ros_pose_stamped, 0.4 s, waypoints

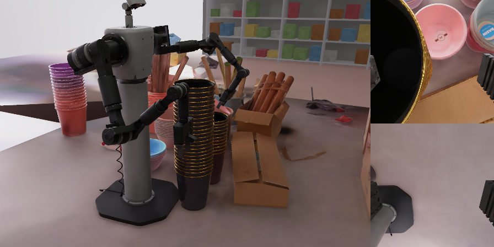R 486 -426 636, 2 -2 -100, -1 -100 2, 80. L 399 571 556, -50 5 -87, 15 99 -4, 80. Camera 953 -1671 1252, -33 88 -34, 94 35 0
right_pose: {position: {x: 0.4862, y: -0.4265, z: 0.6358}, orientation: {x: 1.000, y: -0.004, z: 0.012, w: 0.008}}
right_gripper: {position: 0.0800}
left_pose: {position: {x: 0.3991, y: 0.5715, z: 0.5559}, orientation: {x: -0.080, y: -0.963, z: -0.002, w: 0.258}}
left_gripper: {position: 0.0800}

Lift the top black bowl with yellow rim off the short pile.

right_pose: {position: {x: 0.5335, y: -0.3605, z: 0.5086}, orientation: {x: 0.985, y: -0.006, z: -0.115, w: -0.125}}
left_pose: {position: {x: 0.3911, y: 0.5586, z: 0.5491}, orientation: {x: -0.115, y: -0.948, z: -0.034, w: 0.296}}
